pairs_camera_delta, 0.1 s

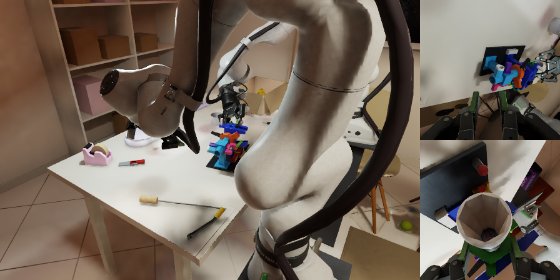R 106 -55 1215, 8 89 -44, 77 -34 -55, 51. L -100 -3 905, 40 39 83, 2 -91 42, 26. Camera 642, -1 -88 -48

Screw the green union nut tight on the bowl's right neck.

R: position x=-5 y=+5 z=-9 rotation rx=-5.6 ry=+6.2 rz=-13.5 grip=-41 | L: position x=+0 y=+0 z=+0 rotation rx=-0.1 ry=+0.0 rz=+0.0 grip=+1
